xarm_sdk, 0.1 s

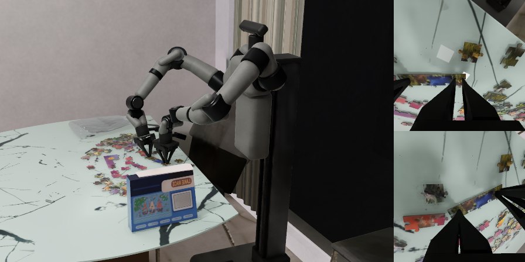R 381 -213 13, -15 30 -94, -16 93 33, 0. L 331 -117 14, 0 0 -100, -46 89 0, 13. Camera 857 1623 814, -34 -88 -34, -93 36 0
right.set_servo_cartesian([380.9, -212.7, 13.5, 160.9, -5.5, -168.2])
right.set_gripper_position(0)
left.set_servo_cartesian([330.7, -116.5, 14.4, -179.9, -0.1, -152.4])
left.set_gripper_position(121)

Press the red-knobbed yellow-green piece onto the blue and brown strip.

right.set_servo_cartesian([380.9, -212.6, 13.7, 160.8, -5.5, -168.3])
left.set_servo_cartesian([331.5, -120.2, 13.0, -179.7, -0.1, -152.6])
left.set_gripper_position(131)
